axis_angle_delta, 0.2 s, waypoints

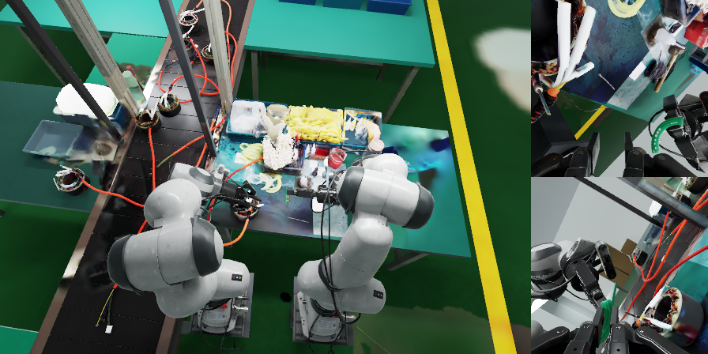R 369 -50 202, 0 100 0, 48 0 -88, 13. L 318 81 193, -1 -81 -58, 64 -46 62, 30. Camera -127 22 1278, 46 3 -89, 7 -100 1

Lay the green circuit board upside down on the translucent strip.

right position: 0.0 0.0 0.0; rotation: 0.18 -0.98 -0.03 0.1; gripper: 0.0
left position: 1.0 -5.1 0.9; rotation: -0.99 -0.10 -0.02 25.1; gripper: 3.0
